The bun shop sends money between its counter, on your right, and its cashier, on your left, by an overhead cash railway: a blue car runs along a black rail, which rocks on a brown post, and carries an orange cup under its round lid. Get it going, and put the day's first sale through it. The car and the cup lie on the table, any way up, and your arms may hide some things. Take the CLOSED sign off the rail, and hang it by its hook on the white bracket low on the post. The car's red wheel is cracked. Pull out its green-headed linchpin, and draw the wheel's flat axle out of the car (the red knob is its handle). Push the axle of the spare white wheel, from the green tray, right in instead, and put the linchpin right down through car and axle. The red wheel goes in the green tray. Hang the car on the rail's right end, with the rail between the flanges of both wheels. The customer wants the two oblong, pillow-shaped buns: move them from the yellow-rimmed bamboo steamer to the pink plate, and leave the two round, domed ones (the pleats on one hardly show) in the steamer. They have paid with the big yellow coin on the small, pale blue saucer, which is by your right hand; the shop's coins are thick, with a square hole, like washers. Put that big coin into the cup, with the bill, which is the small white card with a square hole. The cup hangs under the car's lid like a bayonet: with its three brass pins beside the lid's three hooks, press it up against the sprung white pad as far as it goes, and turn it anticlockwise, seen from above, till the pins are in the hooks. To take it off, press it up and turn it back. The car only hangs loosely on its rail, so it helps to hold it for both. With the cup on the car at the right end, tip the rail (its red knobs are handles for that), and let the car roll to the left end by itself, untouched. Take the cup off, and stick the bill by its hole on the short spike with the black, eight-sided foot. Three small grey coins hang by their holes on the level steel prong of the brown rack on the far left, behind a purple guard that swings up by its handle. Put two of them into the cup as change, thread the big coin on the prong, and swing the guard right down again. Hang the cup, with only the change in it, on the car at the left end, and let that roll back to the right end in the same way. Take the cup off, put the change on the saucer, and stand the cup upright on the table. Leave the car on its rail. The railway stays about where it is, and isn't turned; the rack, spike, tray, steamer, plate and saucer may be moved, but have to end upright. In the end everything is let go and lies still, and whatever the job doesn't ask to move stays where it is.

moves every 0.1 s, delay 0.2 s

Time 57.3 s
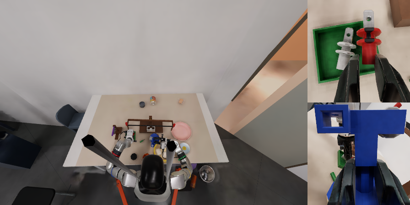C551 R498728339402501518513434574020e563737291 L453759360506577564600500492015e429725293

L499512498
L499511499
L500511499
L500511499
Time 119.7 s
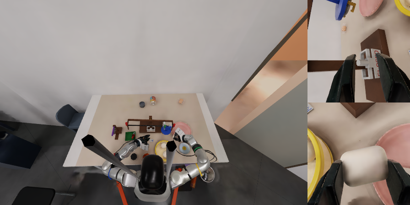C551 R550748356452575546569500572045e576693294 L495730345573536557492589455025e425719289

R519502531502517502500e493513513
R522502534502519502500
R517499532503516502500
R515501530499519501500
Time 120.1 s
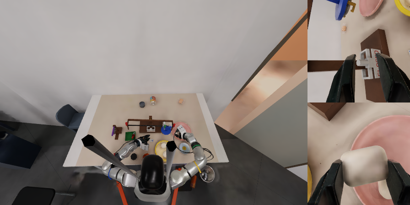C551 R556752366461575554582501558045e573697299 L495730345573536557492589455025e425719289

R507503531496520501500
R508511525498520500500
R512512517502518498500
R514509509503513498500
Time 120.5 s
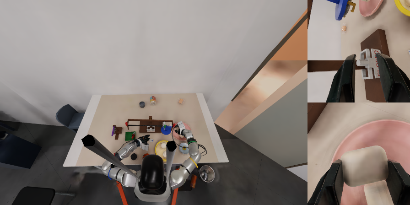C551 R557755376473577558591502540045e568701306 L495730345573536557492589455025e425719289

R505508507503506499500
R504507505502503500500e499514500
R503507504e499514500
R505506503
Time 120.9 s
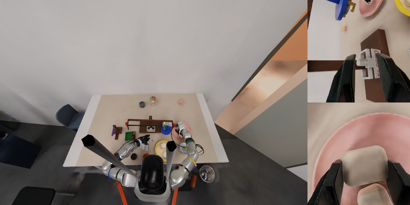C551 R560761377480576561595501531045e566705307 L495730345573536557492589455025e425719289

R503501504
R504503503
R503504503
R504504503
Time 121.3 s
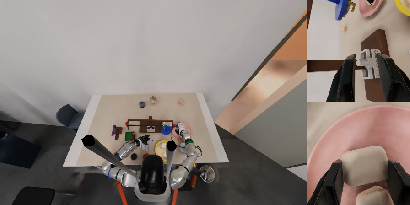C551 R561764377481576562596500529045e565709307 L495730345573536557492589455025e425719289

R503502502
R503501501501500499518
R503500500501500499518
R503499501501500499511
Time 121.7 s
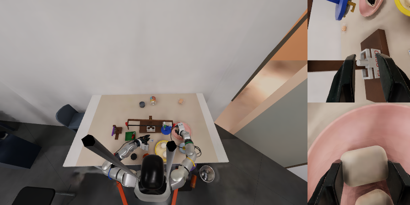C551 R561766378480576562596500530051e565710308 L495730345573536557492589455025e425719289

R502497502
R503497502
R502497501
R501497501
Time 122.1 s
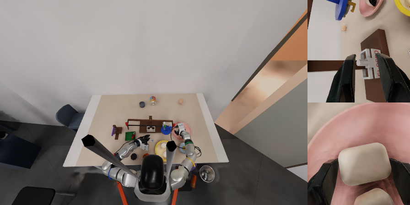C551 R561766377481576563595500530062e565710308 L495730345573536557492589455025e425719289

R500498501
hold
hold
hold
